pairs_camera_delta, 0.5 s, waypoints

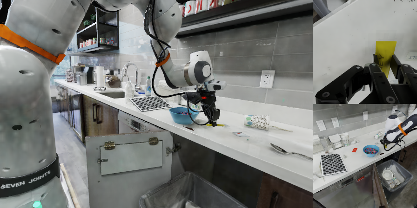R 277 95 757, 26 93 25, -16 -21 96, 26. Camera 290, 3 -98 -21

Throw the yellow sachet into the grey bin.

position x=-75 y=+3 z=-84 rotation rx=-0.5 ry=-4.4 rz=+0.5 grip=-26
